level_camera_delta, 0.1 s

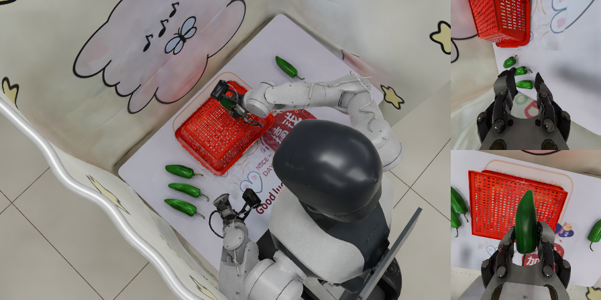R 33 1437 550, -37 90 22, 51 0 86, 42. L -3 1476 207, -20 72 67, 55 65 -53, 34. Camera 1608, 0 97 26, 100 0 0

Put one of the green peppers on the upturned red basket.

R456499461501495501495 L500500500500500500501
